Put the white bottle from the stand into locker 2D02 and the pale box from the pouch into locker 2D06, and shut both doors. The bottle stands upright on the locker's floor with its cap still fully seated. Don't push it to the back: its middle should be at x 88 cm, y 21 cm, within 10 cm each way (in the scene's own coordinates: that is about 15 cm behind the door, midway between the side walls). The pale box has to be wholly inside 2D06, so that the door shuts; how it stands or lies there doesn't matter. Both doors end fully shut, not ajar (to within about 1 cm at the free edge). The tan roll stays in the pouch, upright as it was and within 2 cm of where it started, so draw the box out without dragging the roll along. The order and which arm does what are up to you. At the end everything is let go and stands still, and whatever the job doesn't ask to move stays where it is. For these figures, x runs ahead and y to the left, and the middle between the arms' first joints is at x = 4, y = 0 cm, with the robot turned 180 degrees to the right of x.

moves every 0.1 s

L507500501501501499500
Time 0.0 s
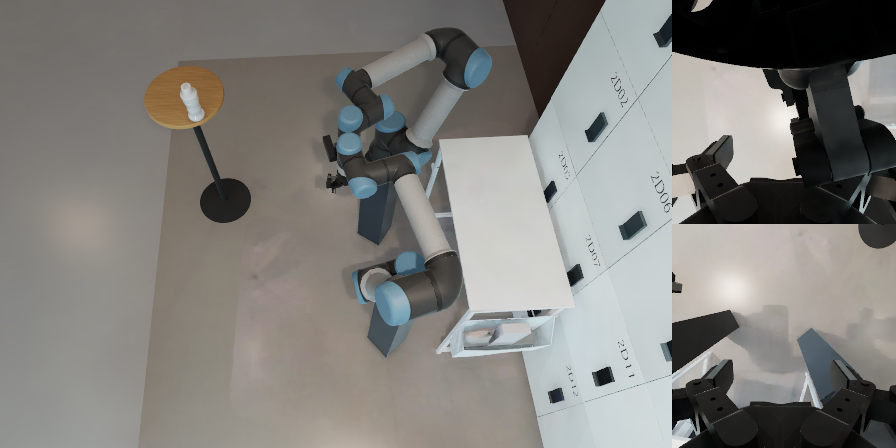C564 R507887496499600501473498596085 L508885471500600502600500500085

L527501502502502497500
L555503501503505494500
L584507497504508490500
L608511488504511486500
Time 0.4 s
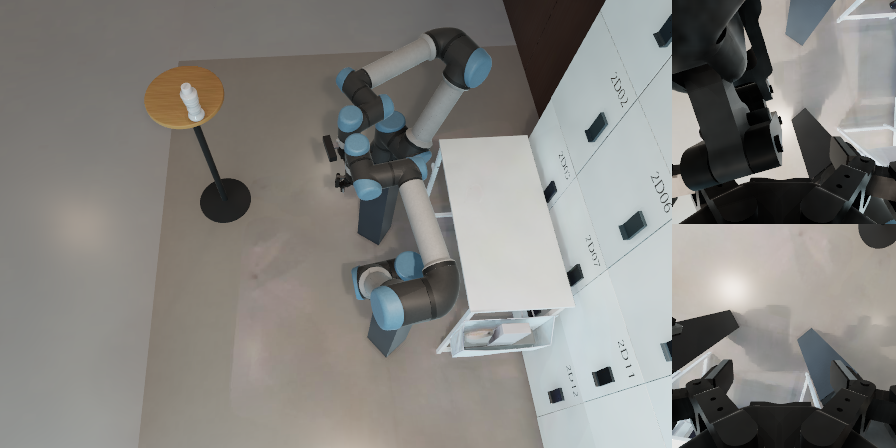C564 R507887496499600501473498596085 L519885472505600505600496497085

L620516476504513483500
L621520465502514481500
L611522457499515481500
L592522455497513483500
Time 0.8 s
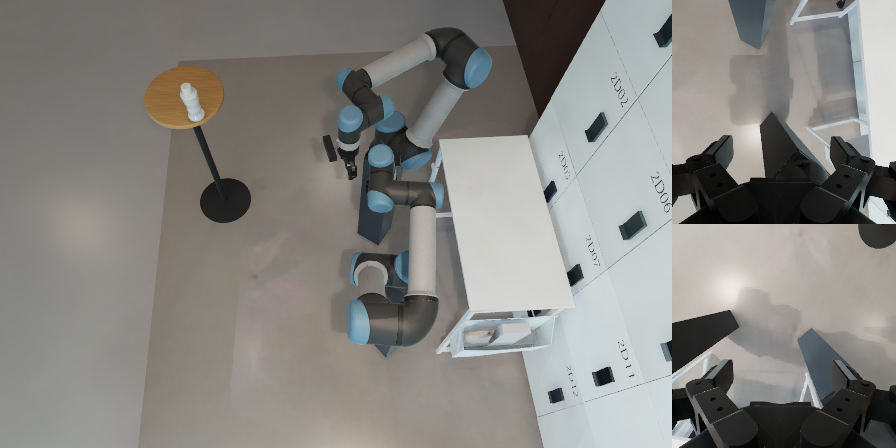C564 R507887496499600501473498596085 L547889466520598506597481485085

L567518461497511487500
L543513472497507491500
L524509482498504495500
L512506489498502498500
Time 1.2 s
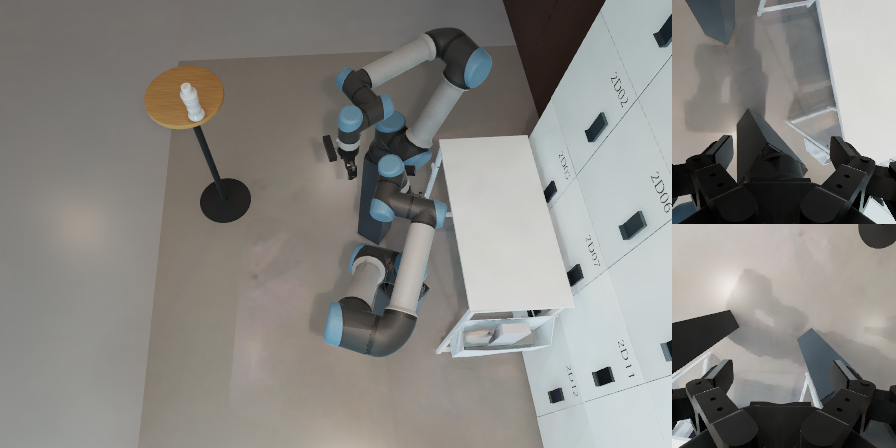C564 R507887496499600501473498596085 L560892459529596503594472479085

L505505494
L502504496
L501503497
L501503498
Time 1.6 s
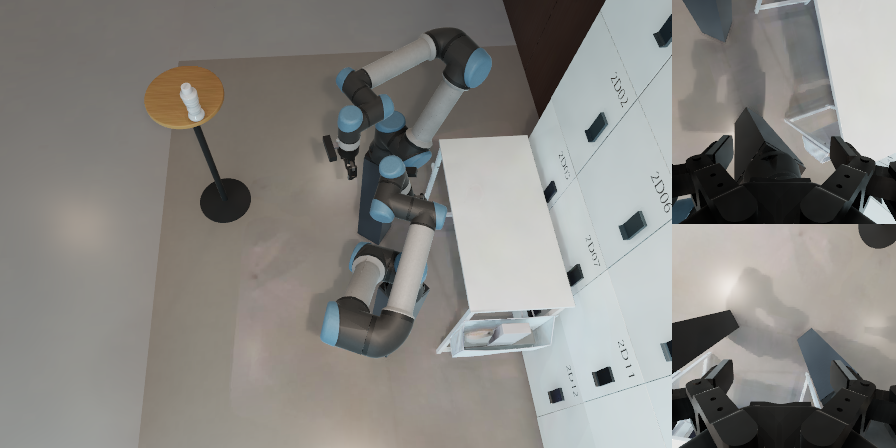C564 R507887496499600501473498596085 L561892458529596502594472479085

L500502499
hold
hold
L501499503501501500500
L506497510503503500500
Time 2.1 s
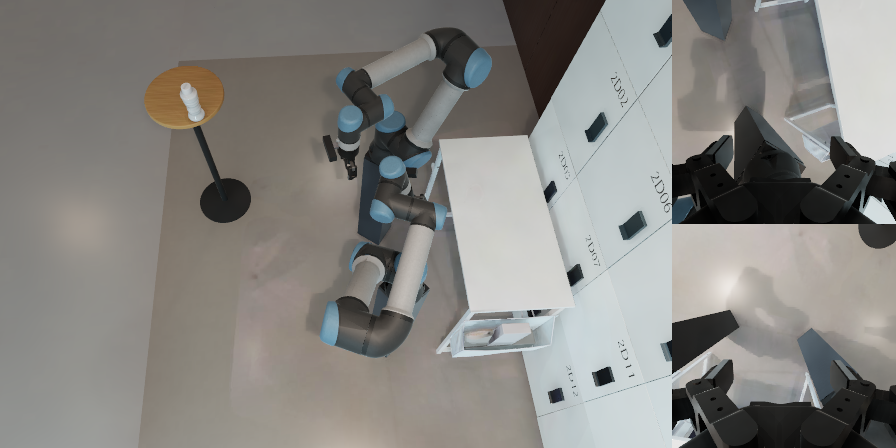C564 R507887496499600501473498596085 L561893457529596502594472479085

L514494520505507501500
L525490534509512501500
L539485546513516501500
L556480557516521501500
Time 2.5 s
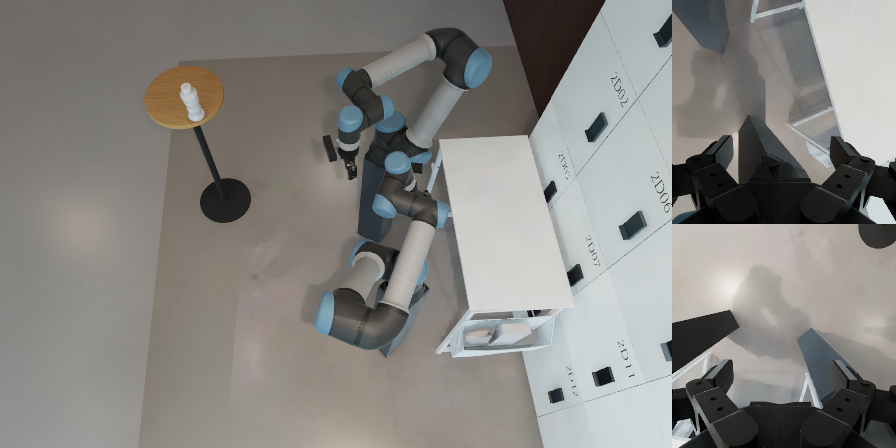C564 R507887496499600501473498596085 L566891464528596505592474469085

L575476564520525500500
L596471567523528499500
L618467564525530497500
L597473547520524497500
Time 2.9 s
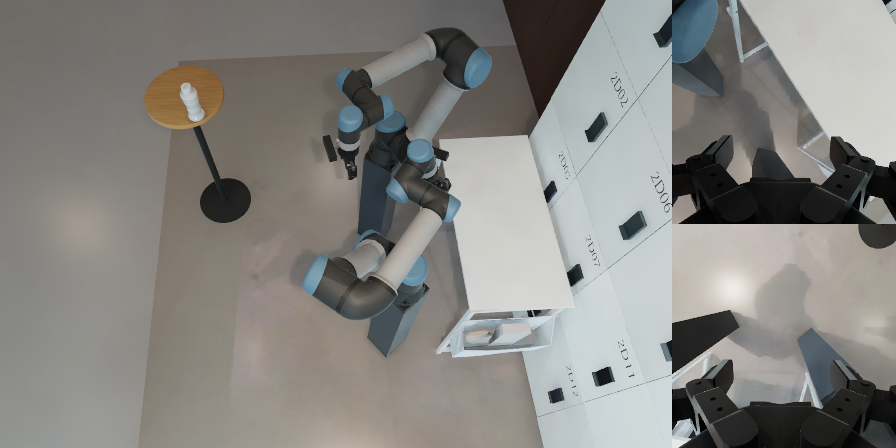C564 R507887496499600501473498596085 L587886479531594515582482446085

L613470538521525495500
L630468526521526492500
L607473518517521493500
L627469506518523490500
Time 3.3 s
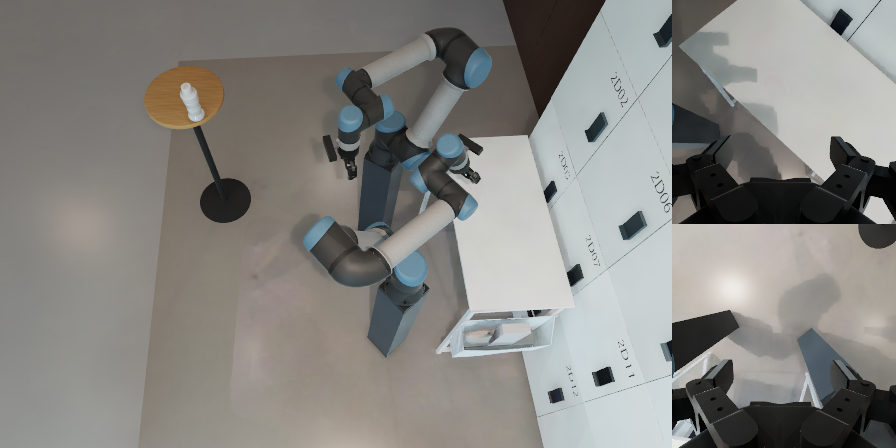C564 R507887496499600501473498596085 L614879487539589522568489428085

L643466490519525488500
L617472487515520489500
L632469470516523487500
L598476473512517490500
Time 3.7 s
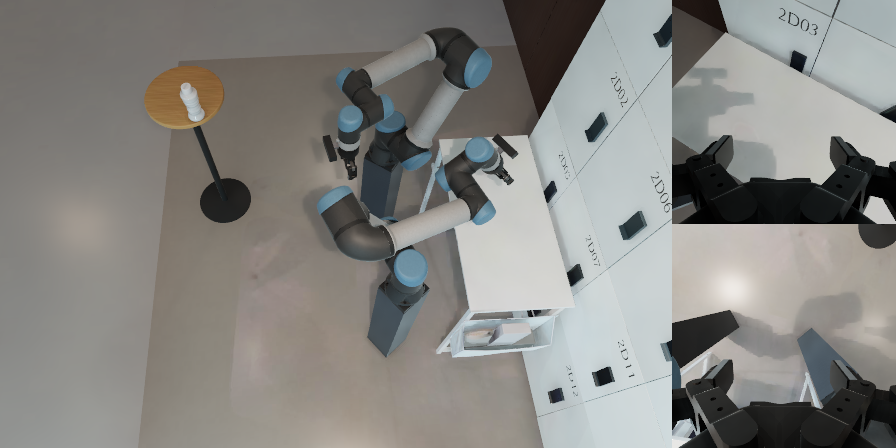C564 R507887496499600501473498596085 L644873484551582526552494415085

L613472456513519487500
L625469436513522484500
L602474444510518486500
L610472426509519484500
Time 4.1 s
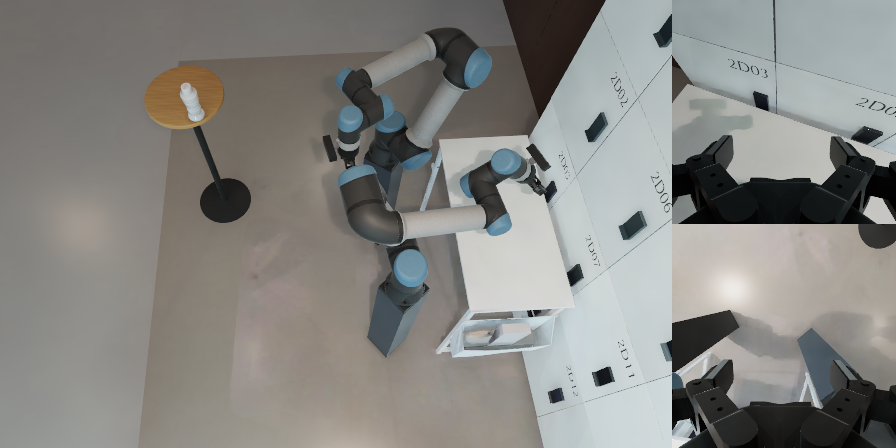C564 R507887496499600501473498596085 L671867472563573524537498407085

L608472410508520482500
L585477426506516486500
L584476413505517485500
L577477407504516485500
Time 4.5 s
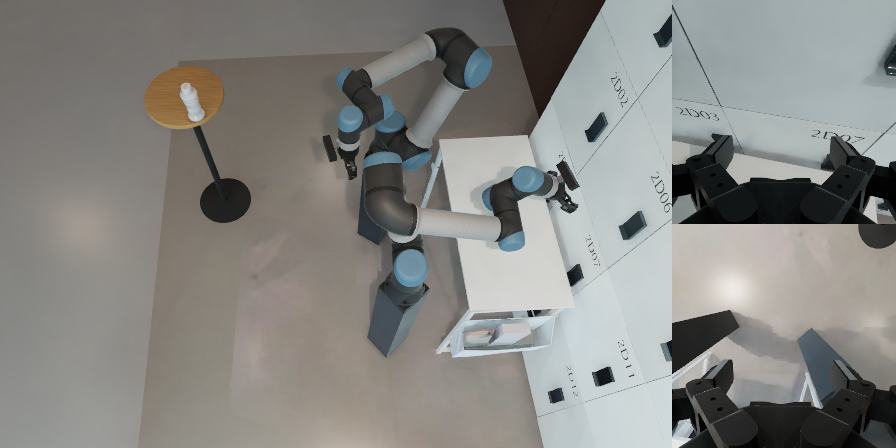C564 R507887496499600501473498596085 L693862452575564517523500403085

L572477400503516484500
L564479402502515485500
L551482413502513487500
L536486434501509490500
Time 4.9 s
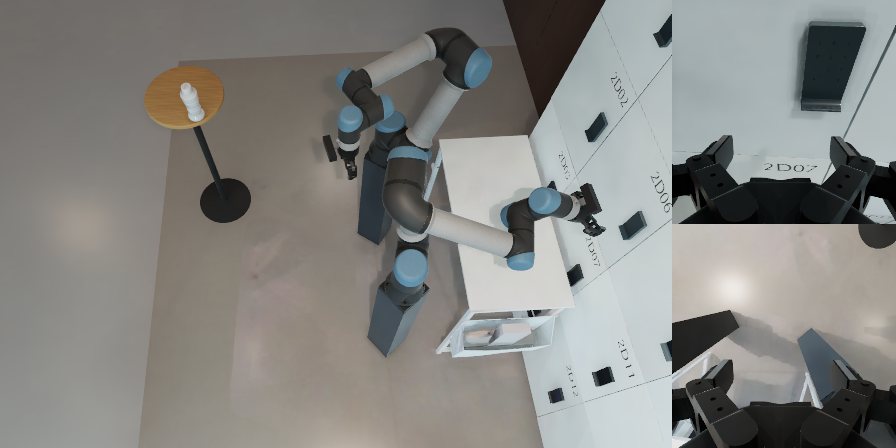C564 R507887496499600501473498596085 L709858430584554509510500401085

L523490457500506493500
L513493475500503496500
L507495487500502497500
L504496494
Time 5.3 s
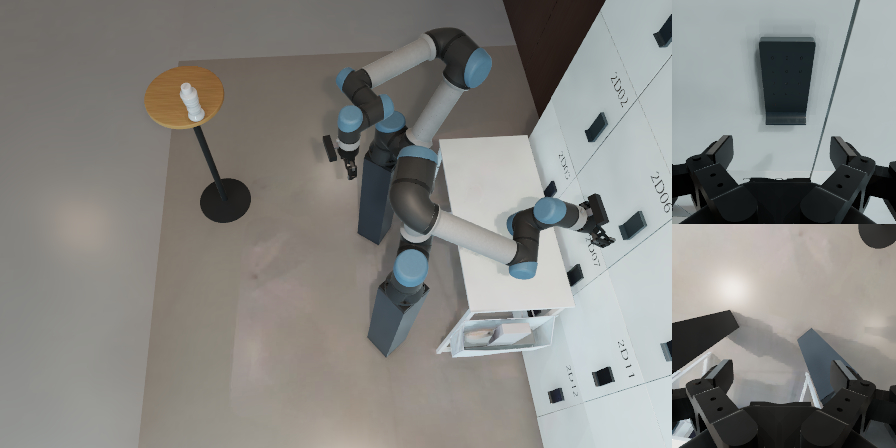C564 R507887496499600501473498596085 L713856422586551505506500400085

L503496497
L502497499
L502497500
L501498500
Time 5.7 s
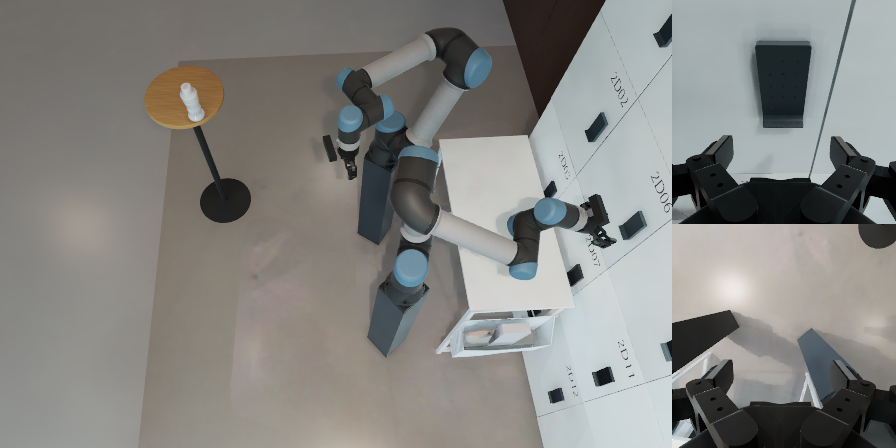C564 R507887496499600501473498596085 L713856421586550505506500400085

hold
hold
R508499495498497500500
R529494482494490499500
R561488466488479498500
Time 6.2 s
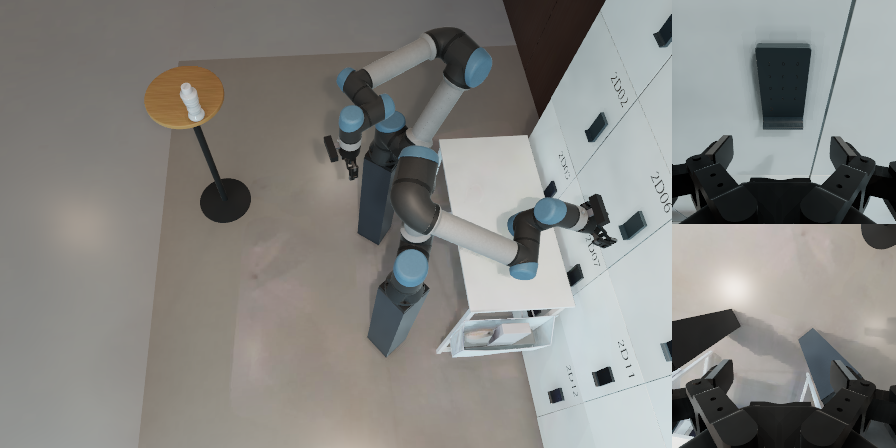C564 R509886495499600500470500595085 L713856421587550505506500400085

R600480453481466497500
R637472449475455495500
R616476461479462496500
R636471471477457494500
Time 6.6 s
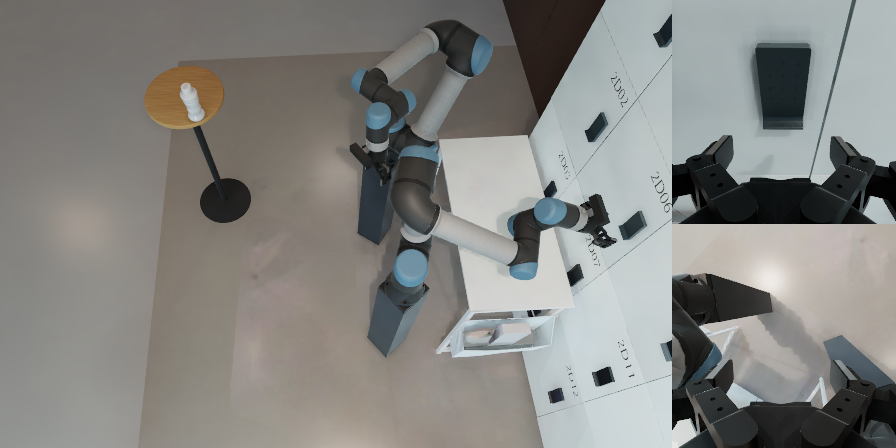C564 R536881483505598483443516581085 L713856421587550505506500400085

R600478484483468496500
R617474494481463494500
R625471506480460492500
R601476508484468493500
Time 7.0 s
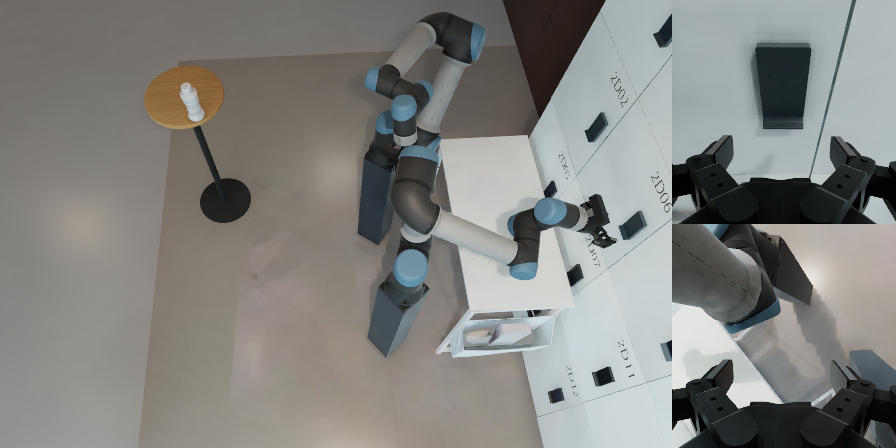C564 R563875481517594471423531557085 L713856421587550505506500400085

R598476516484469493500
R576481517488475494500
R554486514491482496500
R534491509494489498500
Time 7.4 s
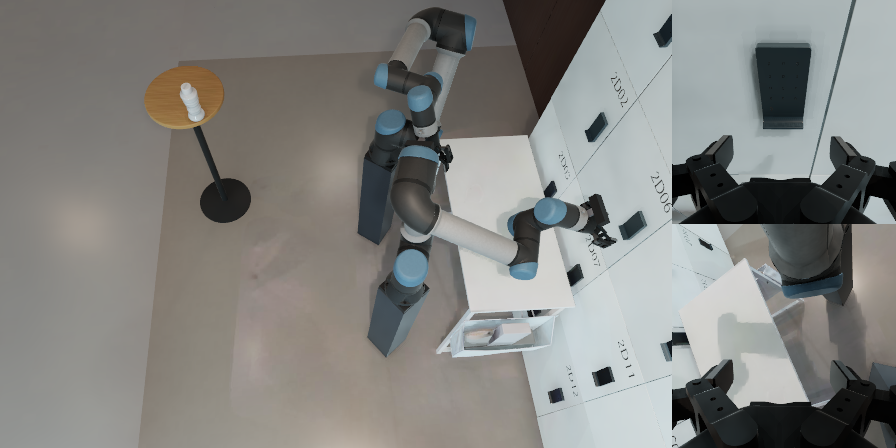C564 R582870484527590467416539537085 L713856421587550505506500400085

R518495505497494499500
R509497502498497500500
R504499501
R502499501
